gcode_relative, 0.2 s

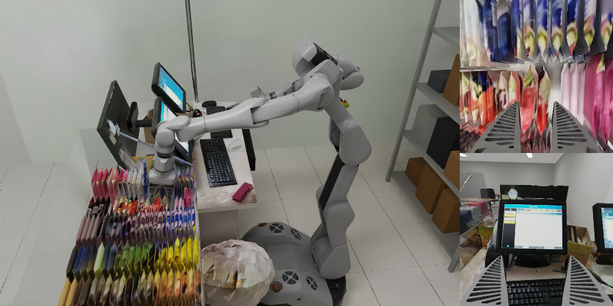R 335 -263 296, 93 0 -37, 1 -100 3, 119. L 682 351 245, 15 0 -99, -99 3 -15, 65. Camera 526 1632 1351, -8 -82 -56, -99 10 0

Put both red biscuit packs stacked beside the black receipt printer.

T2 G91 G1 X1.1 Y0.5 Z-9.2 A0.1 B0.4 C0.1 S60.0
